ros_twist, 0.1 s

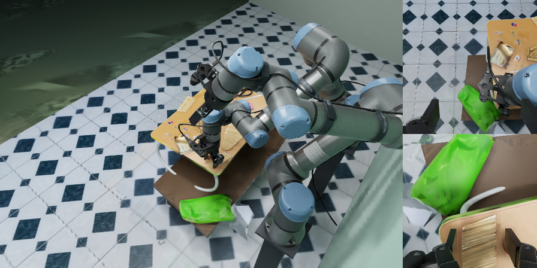R 404 247 35, 0 0 -100, 98 -19 0, 56. L 371 357 416, 48 -1 -88, 0 -100 1, 88. Camera -68 903 1073, 43 -54 -73, -78 -63 0

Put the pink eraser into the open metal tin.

right_twist: {linear: {x: 0.034, y: -0.229, z: 0.069}, angular: {x: 0.02, y: -0.03, z: -0.63}}
right_gripper: {position: 0.041}
left_twist: {linear: {x: 0.000, y: 0.000, z: 0.000}, angular: {x: 0.00, y: 0.00, z: 0.00}}
left_gripper: {position: 0.088}
